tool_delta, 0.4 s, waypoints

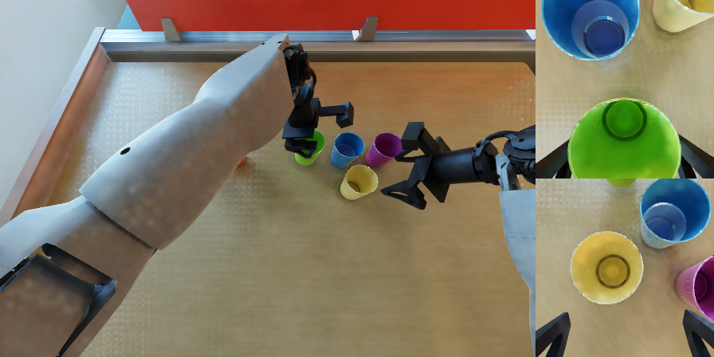R 269 423 189, -43 86 26, 53 0 85, 89. L 95 448 291, 33 94 -8, -21 0 -98, 75. Base. Camera 549, -1 92 39, 100 1 0

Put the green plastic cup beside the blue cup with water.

R492502498499498500501 L502498501500500500489 B500500500
